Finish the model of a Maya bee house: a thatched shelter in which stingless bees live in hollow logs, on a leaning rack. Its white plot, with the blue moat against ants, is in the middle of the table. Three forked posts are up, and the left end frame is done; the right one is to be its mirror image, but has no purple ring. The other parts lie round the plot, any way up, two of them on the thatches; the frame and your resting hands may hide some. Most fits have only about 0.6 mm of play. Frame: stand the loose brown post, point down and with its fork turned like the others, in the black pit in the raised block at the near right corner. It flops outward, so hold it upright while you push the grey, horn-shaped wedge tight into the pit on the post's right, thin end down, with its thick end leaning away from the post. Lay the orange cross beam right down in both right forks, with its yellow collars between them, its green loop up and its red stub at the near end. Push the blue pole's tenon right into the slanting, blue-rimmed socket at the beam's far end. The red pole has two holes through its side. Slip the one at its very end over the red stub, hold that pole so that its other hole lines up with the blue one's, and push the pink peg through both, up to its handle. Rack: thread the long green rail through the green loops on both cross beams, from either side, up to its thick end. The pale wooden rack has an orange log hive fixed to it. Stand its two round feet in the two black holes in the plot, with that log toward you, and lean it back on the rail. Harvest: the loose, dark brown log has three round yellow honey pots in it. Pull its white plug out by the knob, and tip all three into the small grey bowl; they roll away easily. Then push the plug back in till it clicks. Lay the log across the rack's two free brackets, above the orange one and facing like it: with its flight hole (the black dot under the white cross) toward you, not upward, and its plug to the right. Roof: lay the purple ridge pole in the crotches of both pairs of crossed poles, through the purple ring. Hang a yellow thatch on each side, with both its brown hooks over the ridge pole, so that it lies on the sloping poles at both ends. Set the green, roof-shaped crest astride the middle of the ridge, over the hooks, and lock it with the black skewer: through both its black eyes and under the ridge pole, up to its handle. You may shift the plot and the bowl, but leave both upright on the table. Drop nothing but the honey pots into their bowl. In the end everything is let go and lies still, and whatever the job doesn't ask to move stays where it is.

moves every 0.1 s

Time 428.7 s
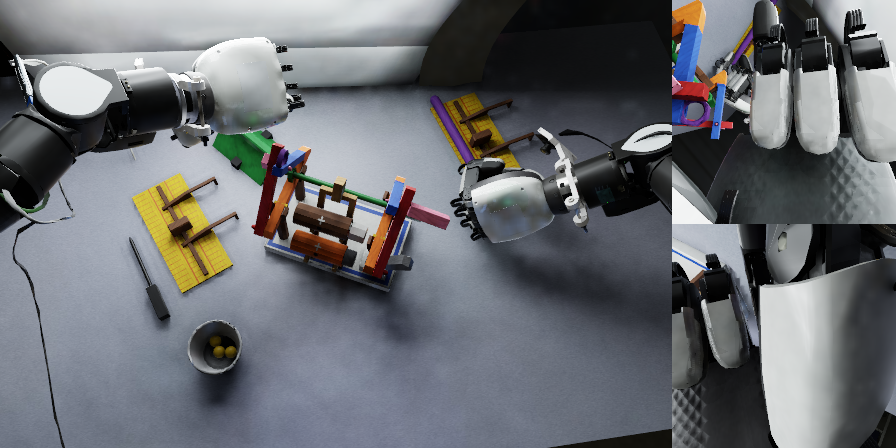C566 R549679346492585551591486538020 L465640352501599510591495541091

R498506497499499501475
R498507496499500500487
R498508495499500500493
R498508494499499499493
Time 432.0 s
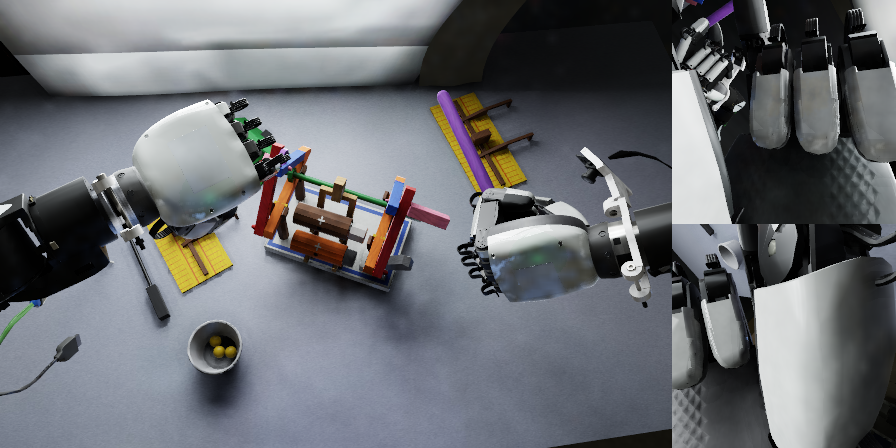C566 R540638315492581558593484534012 L473627317550586501574456551033

R482477471507497498493 L517494472497502487500
R481480472507496498493 L518495474497502487500
R477485472506494497493 L518498476497502488500
R473490472505493496493 L518501477497502488500
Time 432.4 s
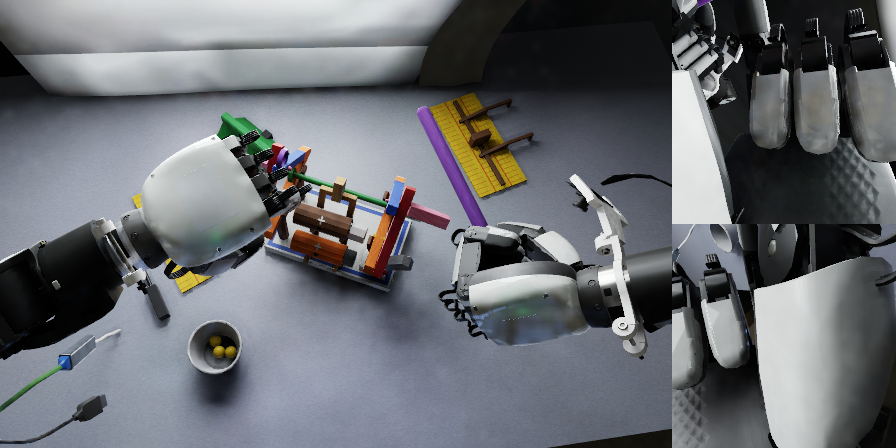C566 R534632304494577564590477537012 L480626308564577498568446550033

R470492473504492496493 L517503478496502488500
R467495474504490495493 L514507480496501489500
R465498475504488494493 L510509482496500491500
R465499477504487495493 L507510485496500492500
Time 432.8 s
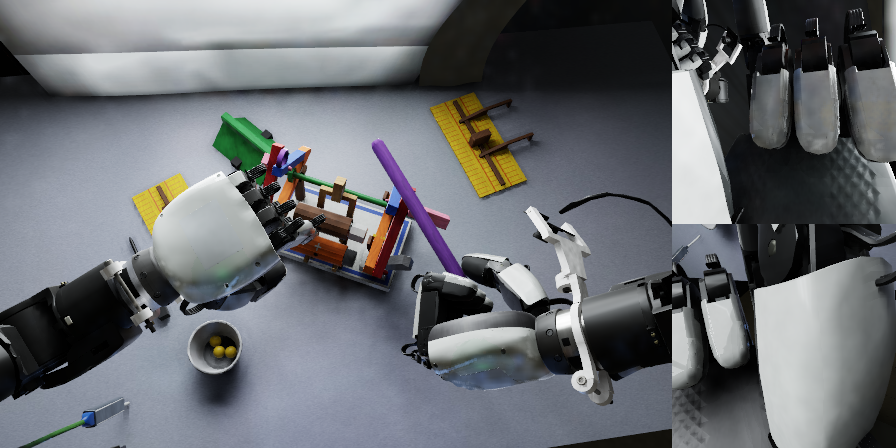C566 R524632295493575566583467545012 L484629300573568494560440552033

R464501477503487495493 L505508489497500494500
R467503479502488494493 L503507491498501496500
R468503481502488494493 L502506493499500497500
R477501487502492497493 L501504496
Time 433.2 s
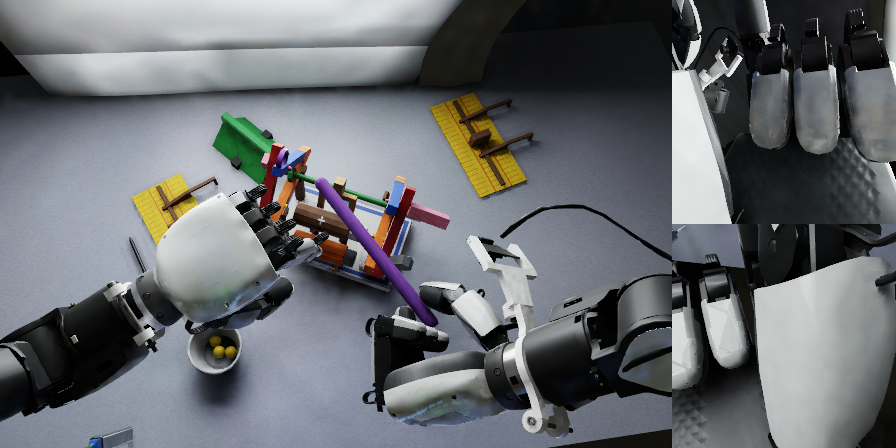C566 R514633288491574567574460554012 L485632297577564492557438553033

R482502489501493497493 L500501498
R485503490500494497493
R486503491500494497493
R487502493500495497493
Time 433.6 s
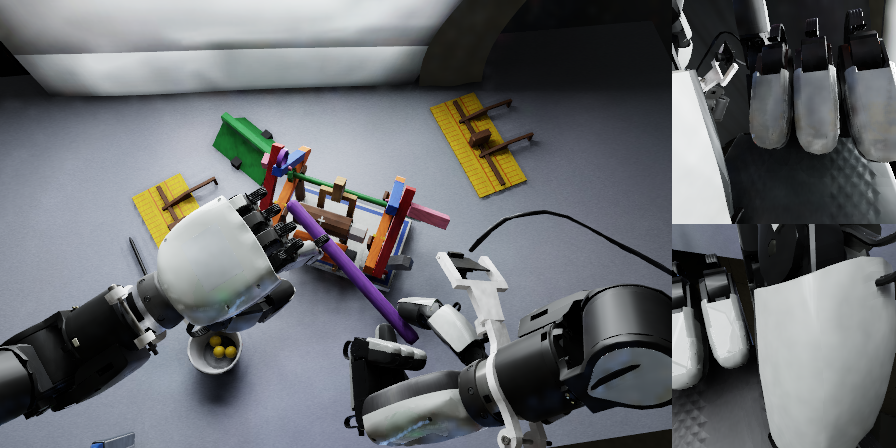C566 R510634285490574566568457559012 L486632297577563492557437553033

R489502494500496497493
R491501495500497499493
R492502496500497498493
R494503496500498497493
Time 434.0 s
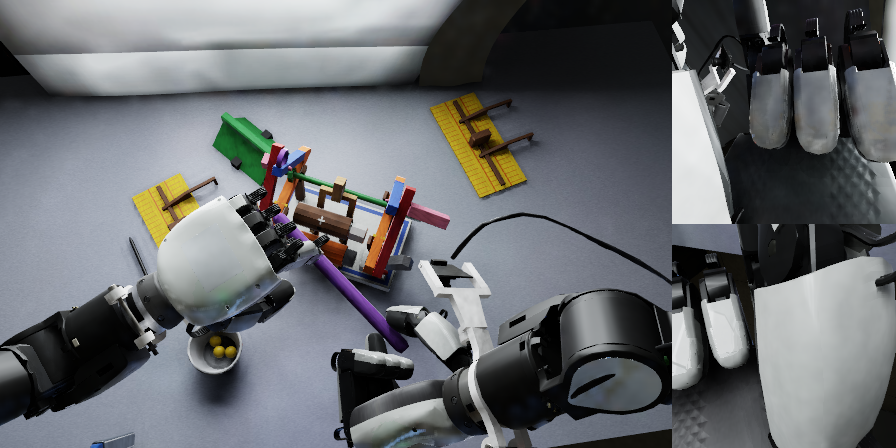C566 R507635283490575566565455561012 L486632297577563492557437553033

R492503495500497497493
R493502496500497498493
R495500498
R498500500
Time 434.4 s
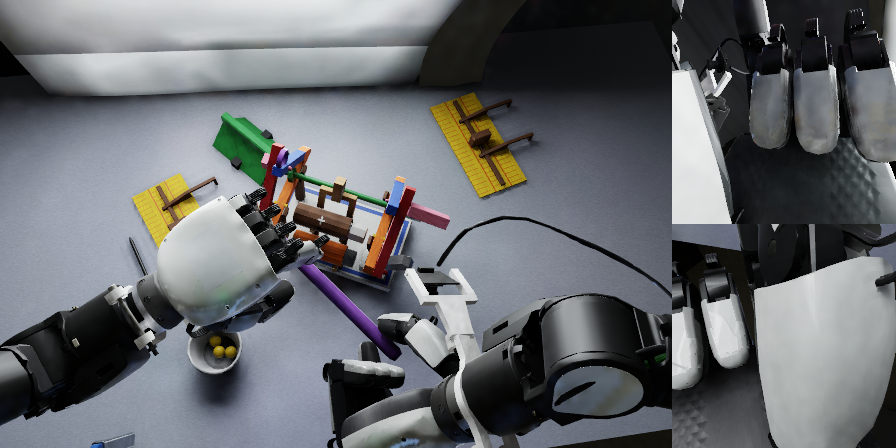C566 R505636281490575565562453563012 L486632297577563492557437553033

R499500501
hold
L505504500499501501500
L509507499
L507506499
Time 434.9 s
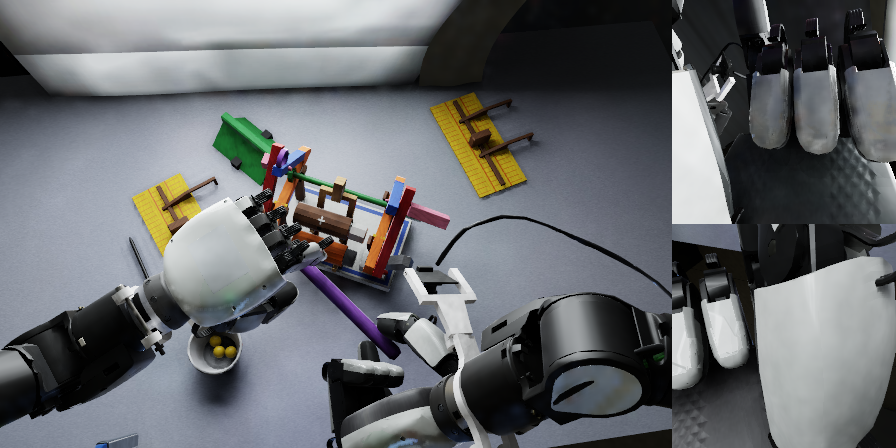C566 R505636281490575565562453563012 L487633297576564491558438554033

L508505498498500501500
L507505498
L508505498498501501500
L506504498
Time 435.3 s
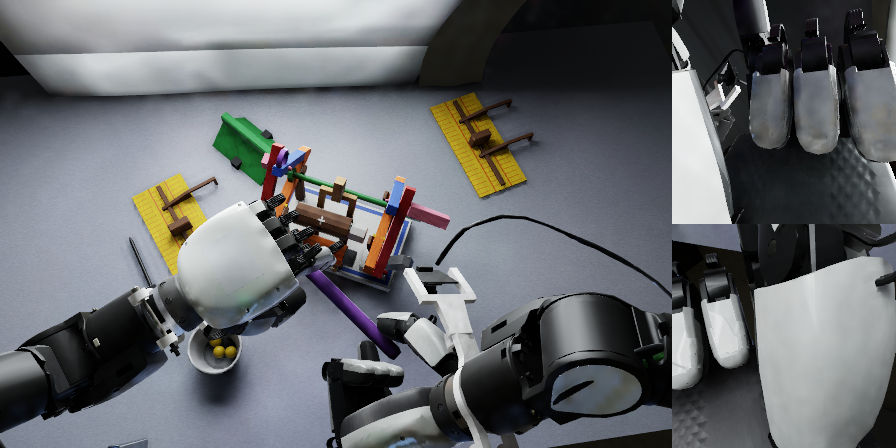C566 R505636282490575565562453563012 L489635296575565490559440555033

L505505499
L505506499
L506507498
L504506499
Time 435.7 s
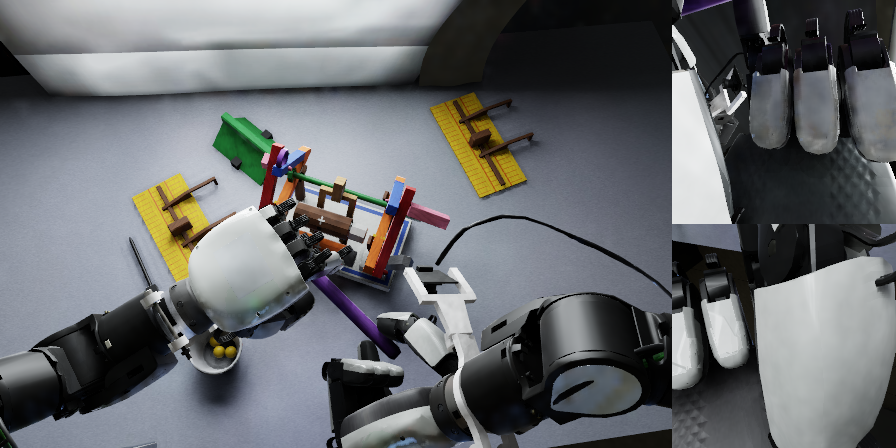C566 R505636282490575565562453563012 L491637296575565489559440554033

L502503500
hold
L500501501500500501468
L500501500500500501468
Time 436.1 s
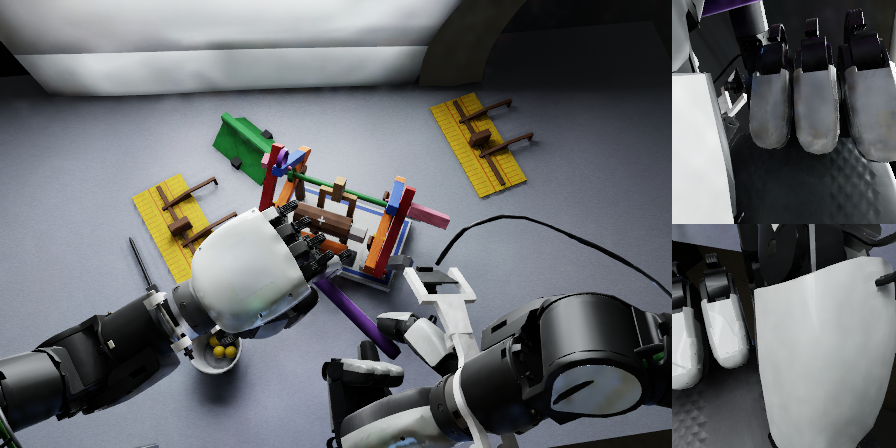C566 R505636281490575565562453563012 L491637296575565489559440554017

L500500500500500500482
L500500500500500500491
L500500500500500500491
L500500500500500500491
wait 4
R500500500500500500518
R500500500500500500518
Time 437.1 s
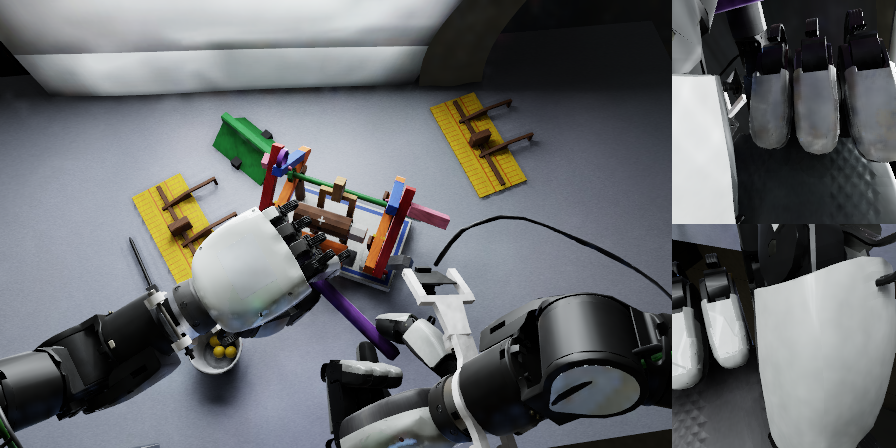C566 R505636281490575565562453563014 L491637296575565489559440555013

R500500500500500500514
R500500500500500500508
R500500500500500500506
R500500500500501500505
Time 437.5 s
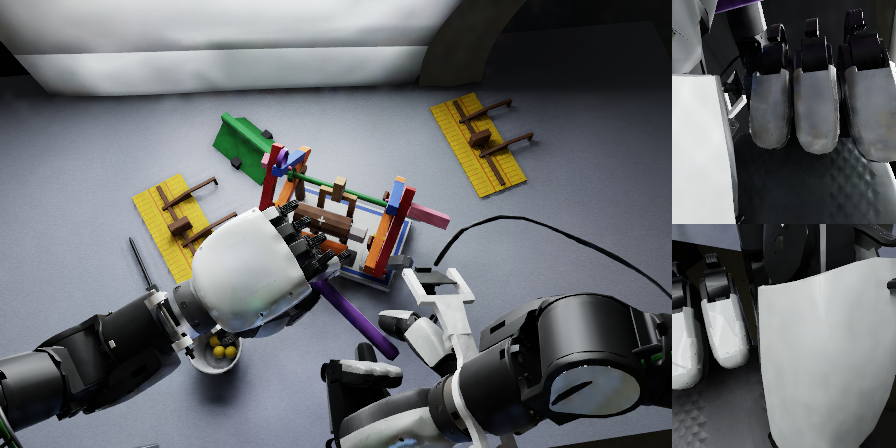C566 R505636281490575565562453563019 L491637296575565489559441555013

hold
hold
R501493493
R502487487499500500500
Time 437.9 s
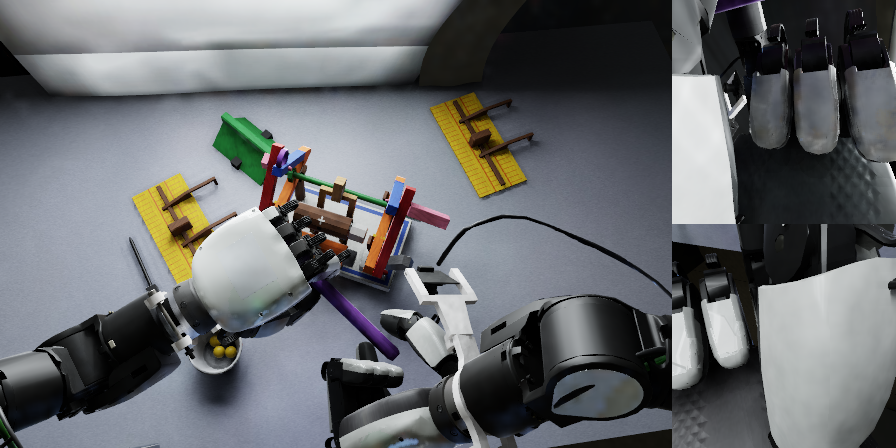C566 R505635281491575565563453562020 L491637296575565489559441555013

R503483485 L505492510499495500491
R504483485 L509483521498491500491
R512487489500502497500 L514481528497488499491
R520491492499504495500 L516484530496487500491
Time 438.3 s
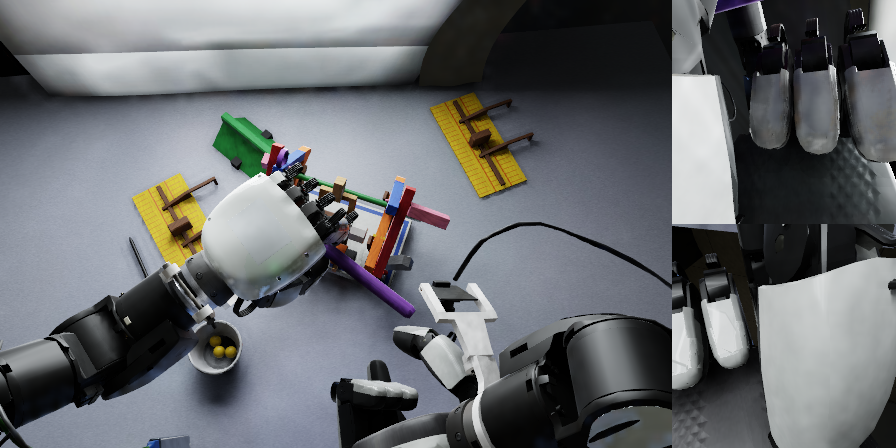C566 R509630276494576565562452562020 L494632305575566499552442563013

R519494496499503496500 L515491523495489499491
R525500502499506496500 L516494518495491499491
R532506506499509494500 L516495520495491499491
R537508508499509494500 L517495520494492498491
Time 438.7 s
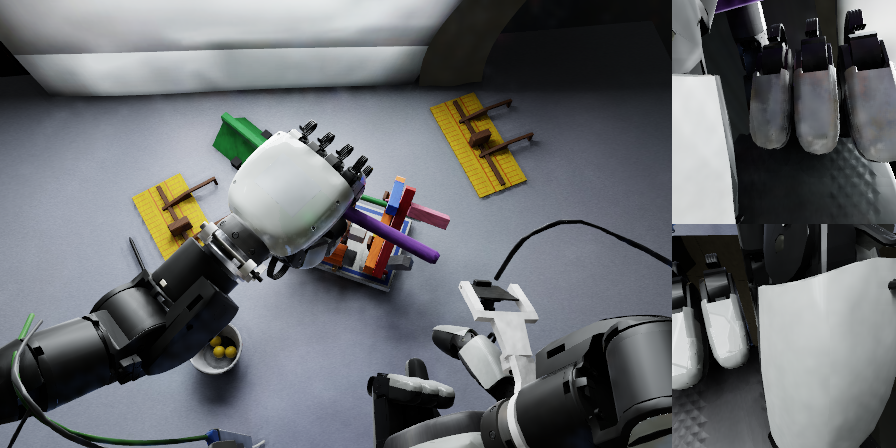C566 R518630277504577564563449558020 L499630314574567506543446572013

R534514509499508495500 L518499520494492498491
R531517510499507496500 L516503520495492499491
R527518508498506496500 L516504515495493498491
R517511505498505498500 L512509510496496498491
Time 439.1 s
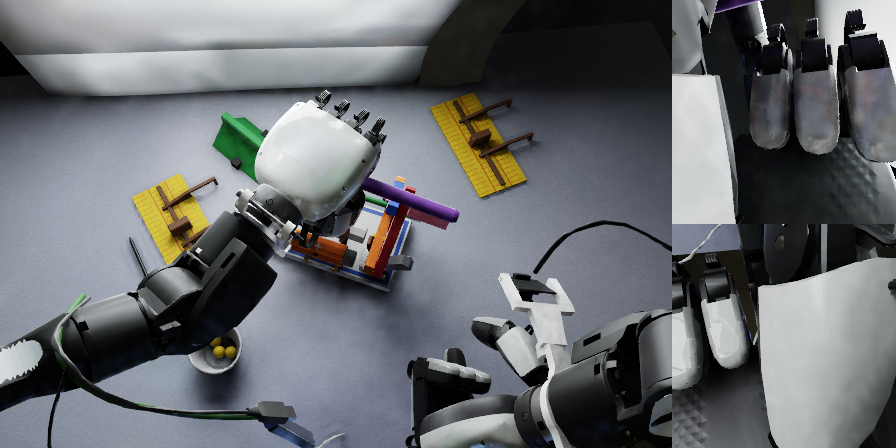C566 R528635280512577563564446554020 L503630322574567511535449579013

R507504502499503499500 L507513507497497498491
R502501501 L502513506498498500491
L501512505498498500491
L501508504
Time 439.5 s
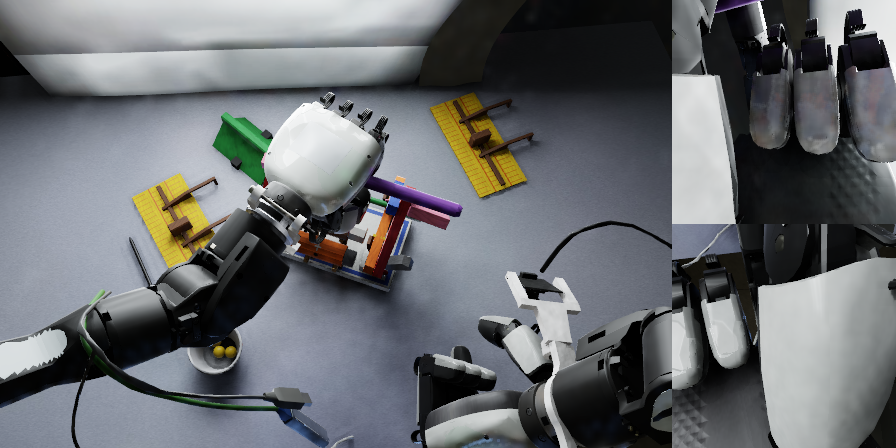C566 R529636280513577562565446554020 L504635324574566511532451581013

L500507502
L499507501
L499507501
L499507501
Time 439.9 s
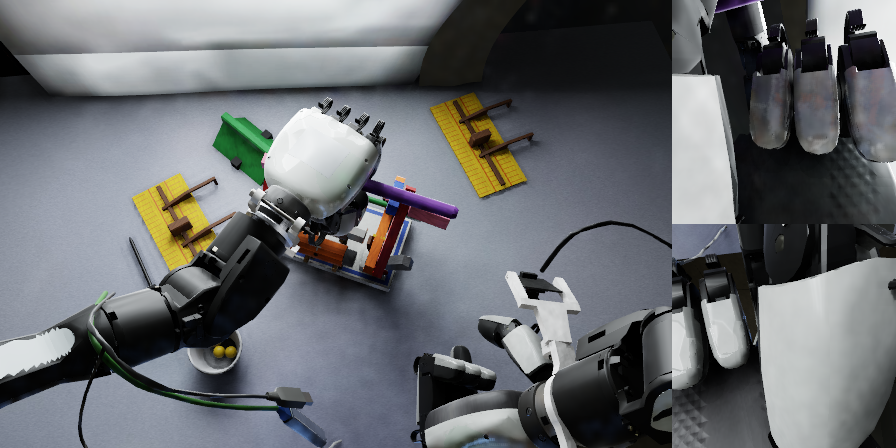C566 R529636280513577562565446554020 L503637324574566511531451581013

L499505501
L500503501
hold
hold
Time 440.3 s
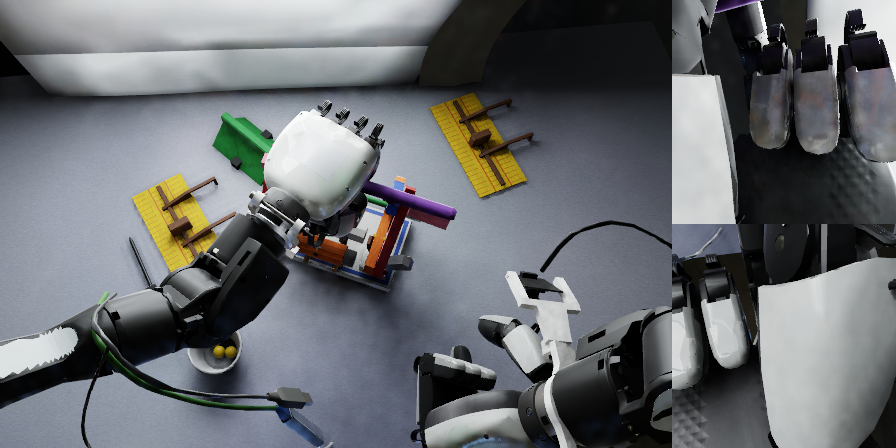C566 R529636280513577562565446554020 L503639325574566511531451581013

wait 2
L497498502502500501491
L495496503502500502491
L492499503
L491501503
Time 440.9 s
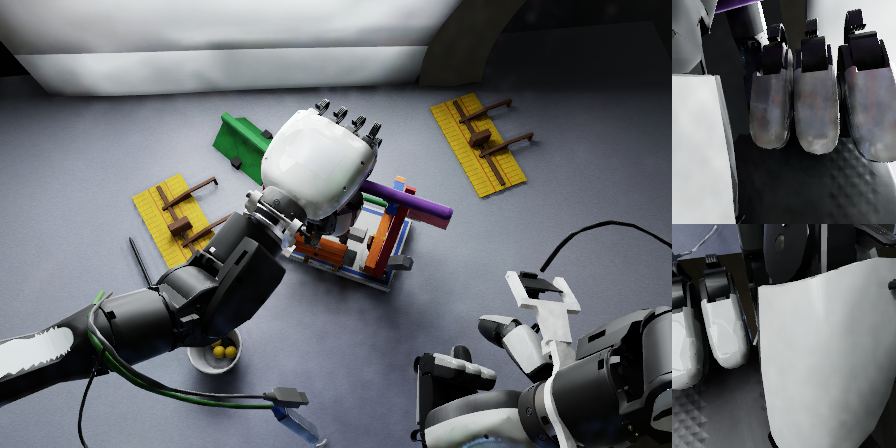C566 R529636280513577562565446554020 L502638325573567512532450581013

L491502503
L493502502
L493501503
L492500504
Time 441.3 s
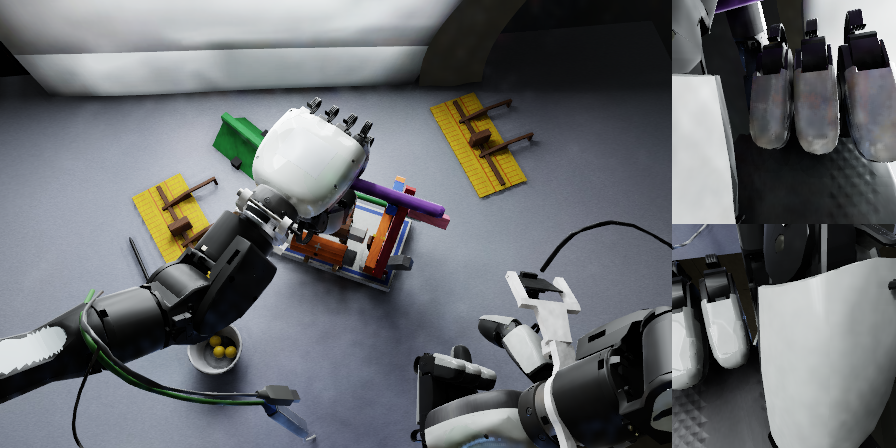C566 R529636280513577562565446554020 L500639326573567512532450581013

L491501504
L492501503
L494500503
L494500503
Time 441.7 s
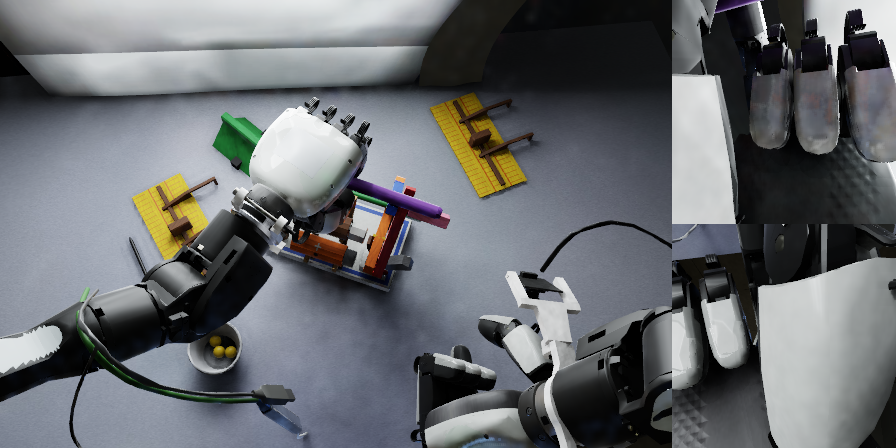C566 R529636280513577562565446554020 L500639326574567511533450580013

L494500503
L494500503
L494500503
L495500503
L496500502
L502500499
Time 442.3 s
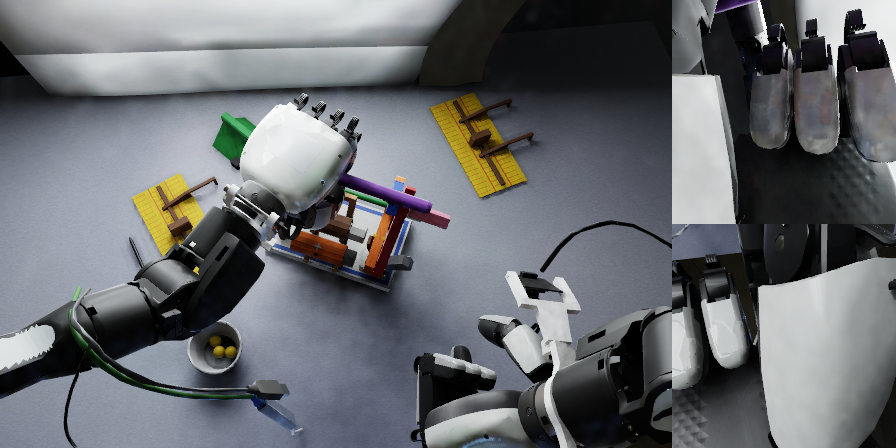C566 R529636280513577562565446554020 L497639327572568513532450581013

L504500498
L504500498
L502500499
L502500499
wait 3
L497500501
L494500502
L493500503
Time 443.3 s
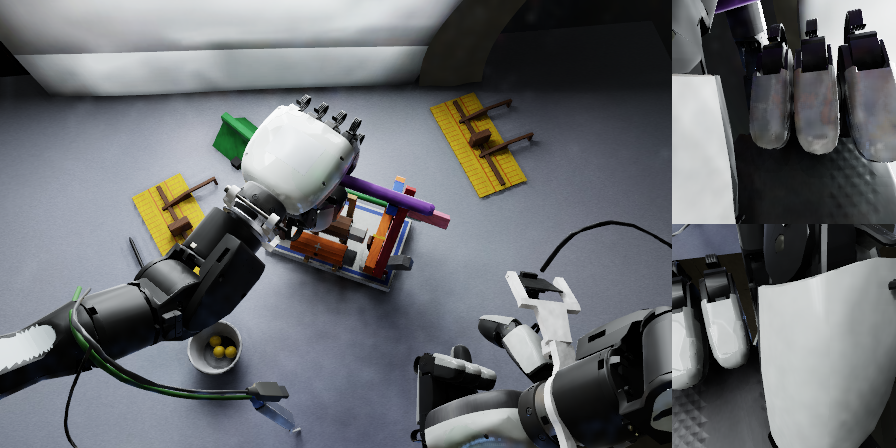C566 R529636280513577562565446554020 L497639327573567512532450580013

L490501504
L489501505
L488501505
L489501505
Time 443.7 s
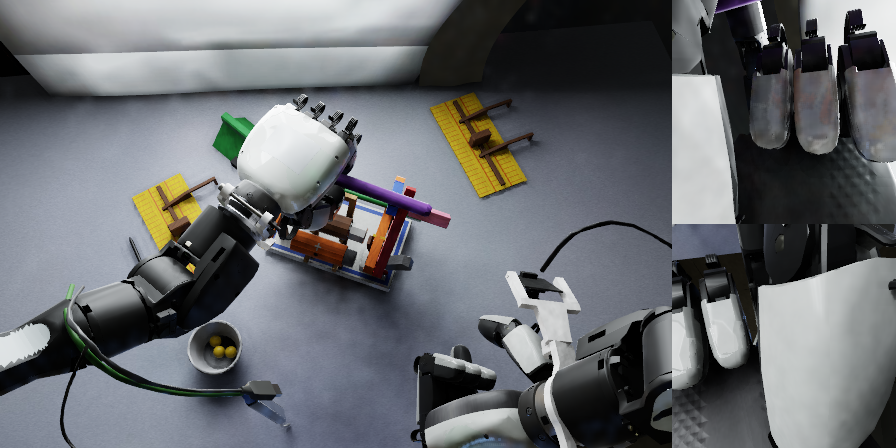C566 R529636280513577562565446554020 L497639327574566511533450580013

L489501505
L489501505500497502491
L489501505500497502491
L490501505
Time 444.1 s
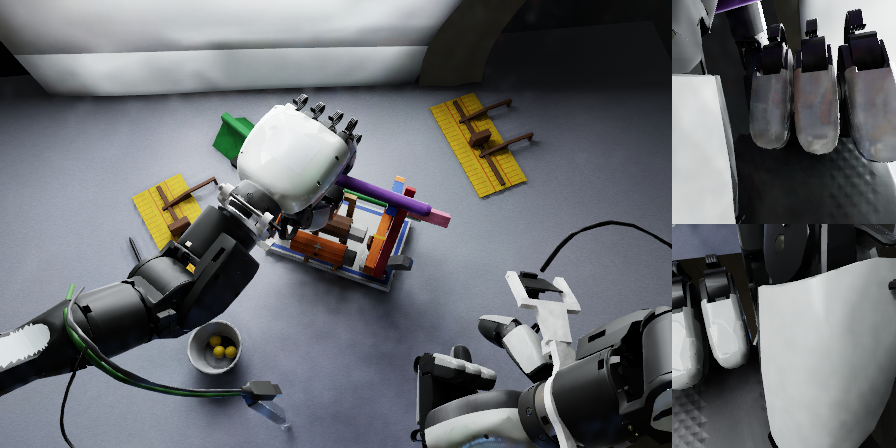C566 R529636280513577562565446554020 L497639327574567511533450580013

L490500505
L491500505
L492500505
L494500504
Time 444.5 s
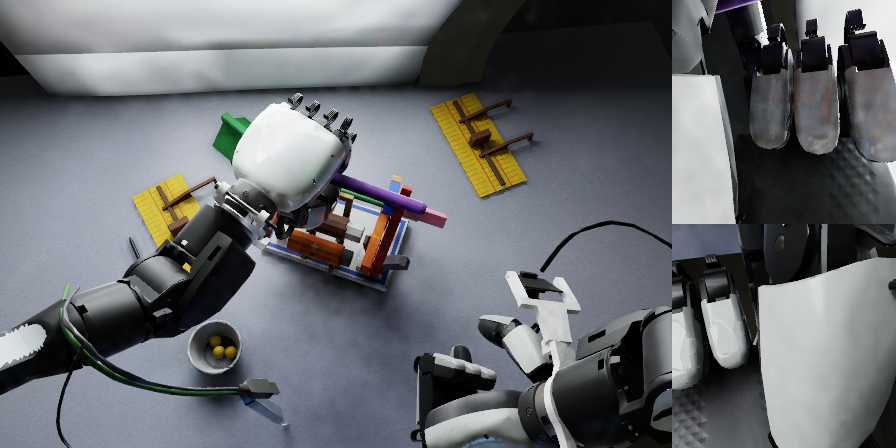C566 R529636280513577562565446554020 L495639327573567511533451581013

L496500503
L498500502
hold
hold
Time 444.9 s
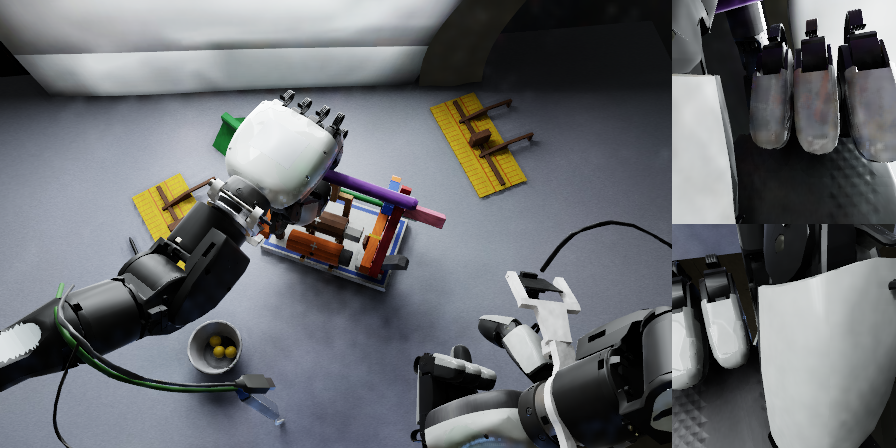C566 R529636280513577562565446554020 L492639329572568514531451581013

L504499498
L511500493499503498491
L510500494499503499491
L508500495
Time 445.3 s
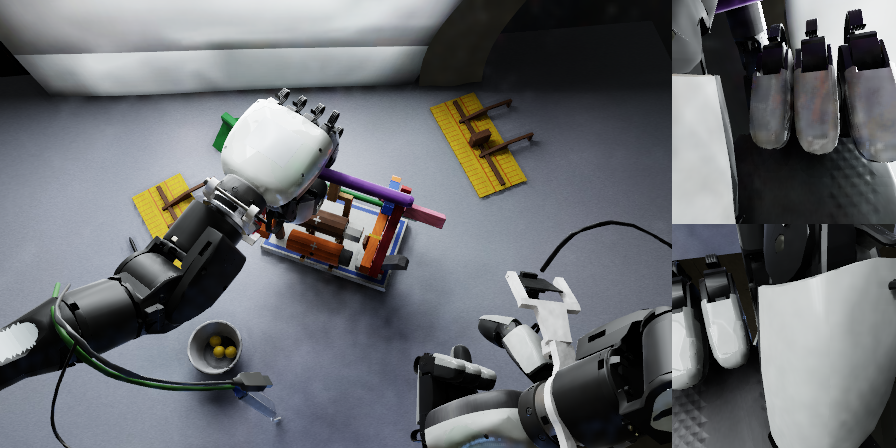C566 R529636280513577562565446554020 L492639329572568513532451581013

L504501497
L502500499
hold
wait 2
L500500500500500500518
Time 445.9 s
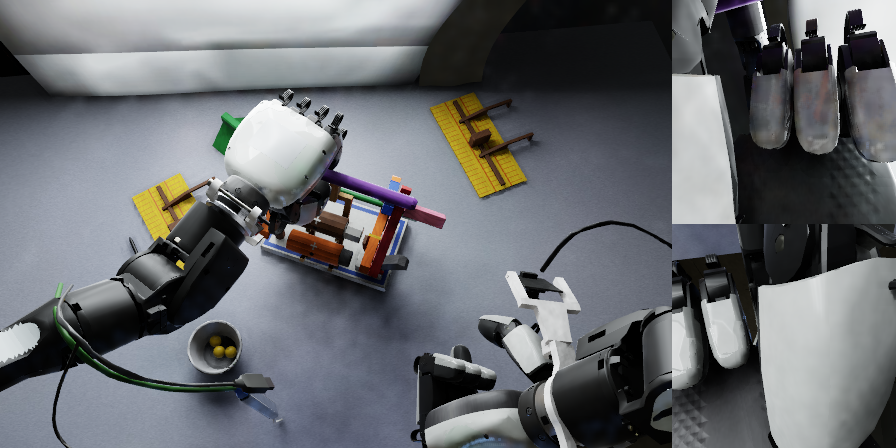C566 R529636280513577562565446554020 L493639328572568513532451581013

L500500500500500500518
L500500500500500500513
L500500500500500500508
L500500500500500500506
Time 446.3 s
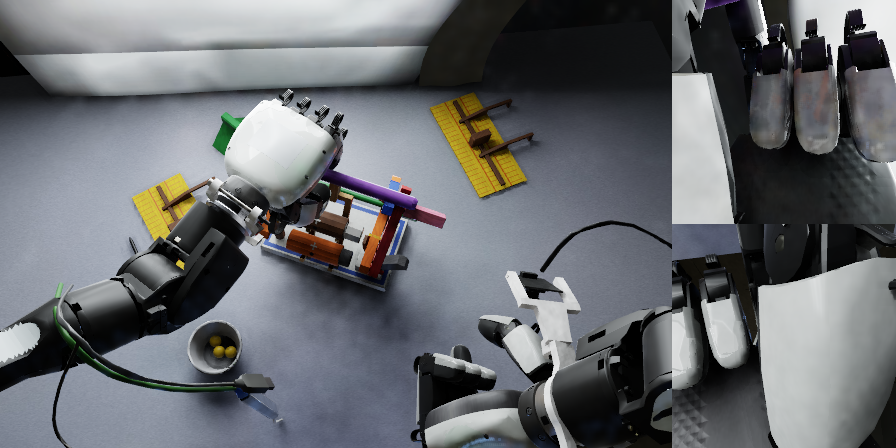C566 R529636280513577562565446554020 L493639328572568513532451581019

L500500500500500500505
L500500500500500500505
L500500500500500500505
L495493499
L491486498501500499500
L485484498501499500500
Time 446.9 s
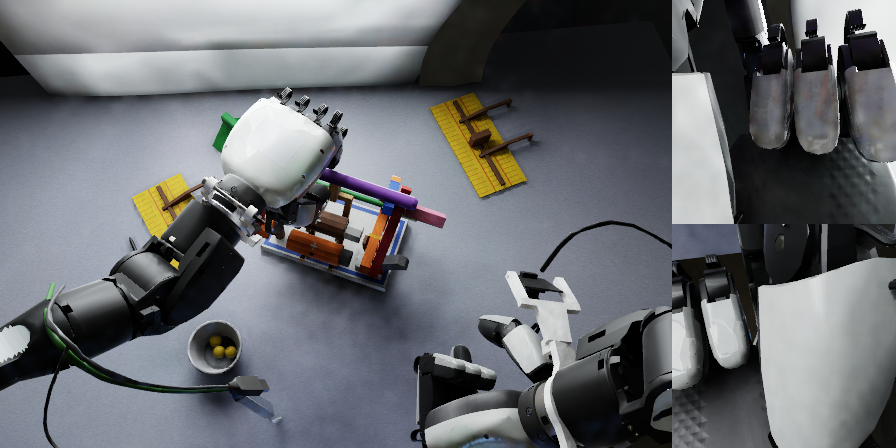C566 R529636280513577562565446554020 L492636327573567512532451581020

L481485499500497501500
L480486495498494503500
L481487491496492505500
L480490488494489505505
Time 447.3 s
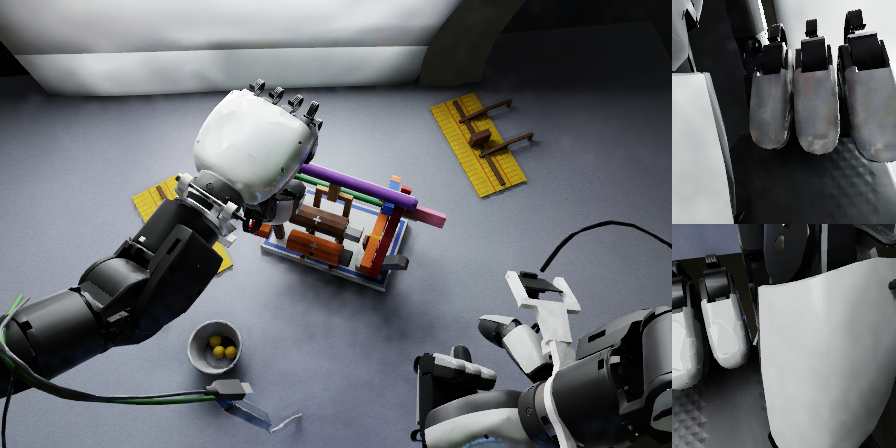C566 R529636280513577562565446554020 L485631325567572517529454584020

L478492487494488505505
L474497491494485505500
L470501496494484506500
L470507499493483506500
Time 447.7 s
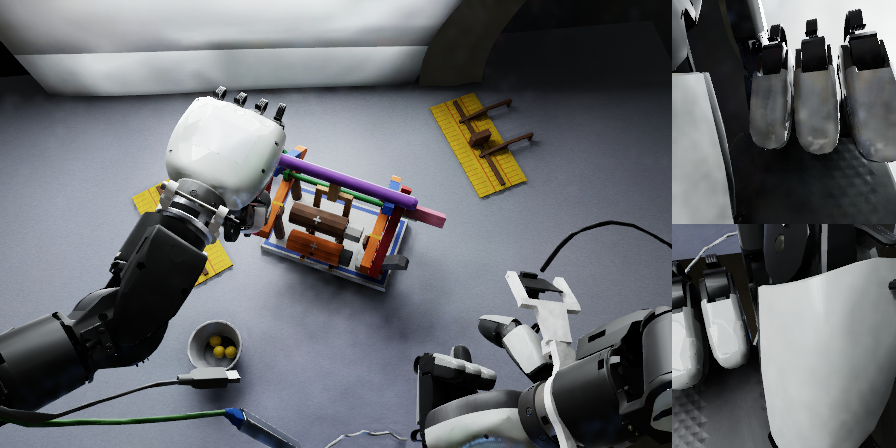C566 R529636280513577562565446554020 L475631323554581524517462591020

L471510501493483506500
L472514503492483506500
L473516504492484507500
L476518504491485508500
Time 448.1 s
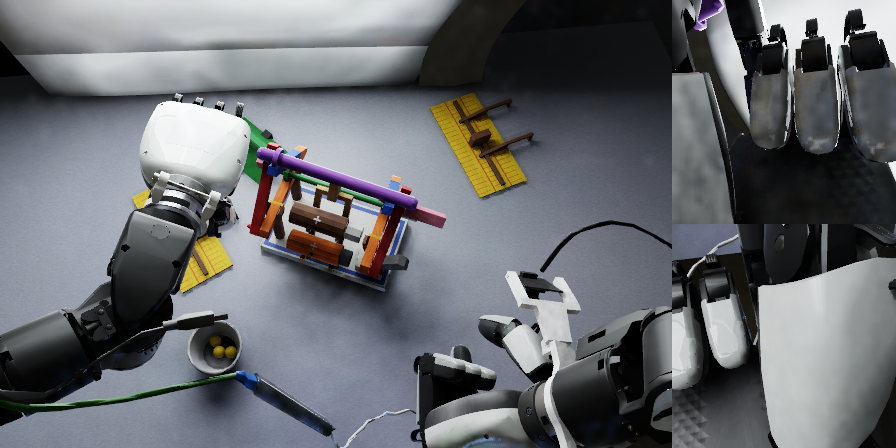C566 R529636280513577562565446554020 L463636324537589525501472596020

L477519504490485508500
L481520505490485507500
L484520505490485508500
L487521506490485508500
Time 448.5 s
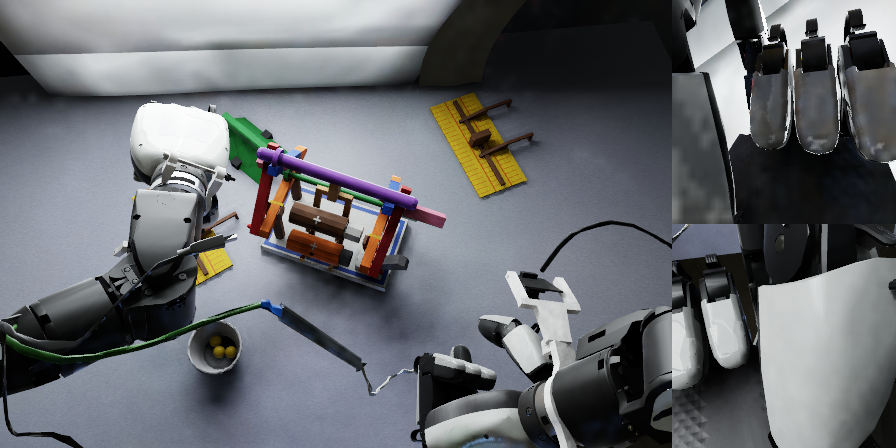C566 R529636280513577562565446554020 L453643326521596519483484597020

L489522506490485507500
L489525506490485507500
L489527506490485508500
L488529506490485507500
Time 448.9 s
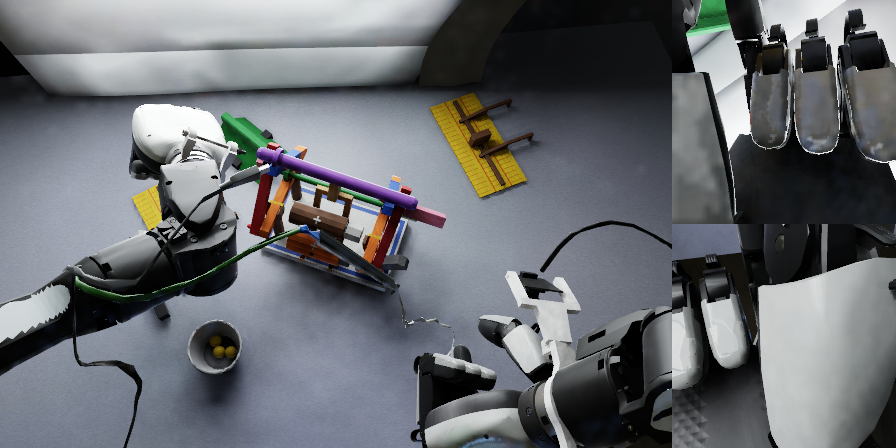C566 R529636280513577562565446553020 L448652328508599510464494593020

L489530505491486506500
L492522503494490504500
L494518502496494503500
L494516501497495502500
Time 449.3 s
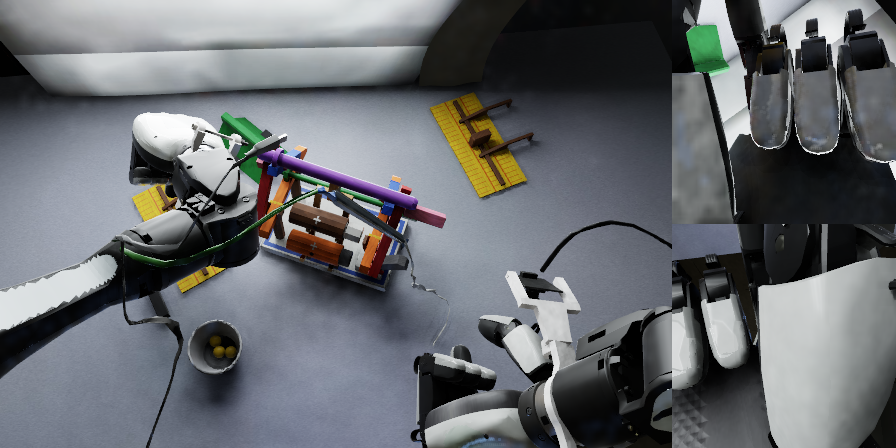C566 R529636280513577562565446553020 L444660330502600503453499588020

L494516500497496502500
L495513500498496501500
L496510500498497501500
L498509500
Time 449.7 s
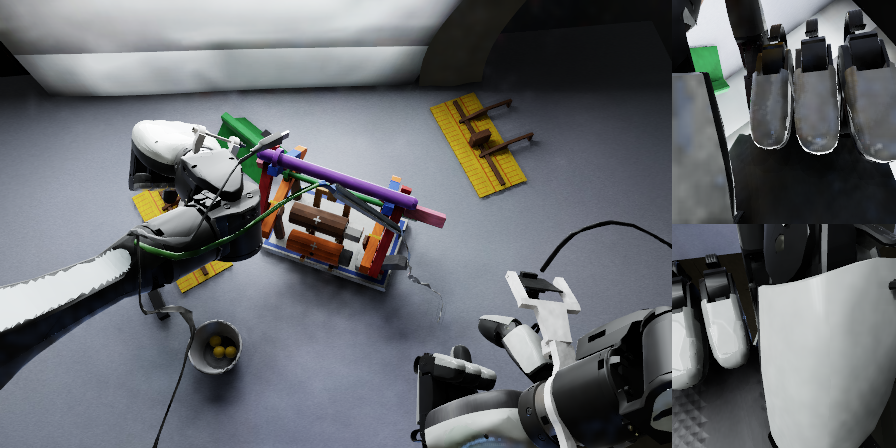C566 R529636280513577562565446554020 L442665330501600500449500586020

L498509500
L499509500
L499508500
L499507500
